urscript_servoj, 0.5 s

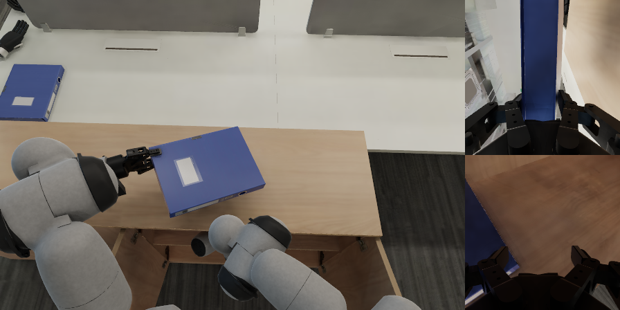R joints 53 92 -11 -76 -67 147 106, 455 38 72, 51 -41 -75, -57 -82 7, 85. L joints 21 37 14 -119 -82 78 -158, 524 298 571, 35 -94 0, 0 0 -100, 40. Camera 51 40 1504, 46 2 -89, 3 -100 0
servoj([0.9250, 1.6045, -0.1929, -1.3280, -1.1778, 2.5719, 1.8458]) # right
rq_move(0) # right
servoj([0.3680, 0.6435, 0.2388, -2.0821, -1.4383, 1.3569, -2.7576]) # left
rq_move(135) # left

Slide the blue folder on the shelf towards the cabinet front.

servoj([0.7789, 1.6487, -0.1114, -1.2247, -1.1460, 2.6216, 1.7276]) # right
rq_move(255) # left
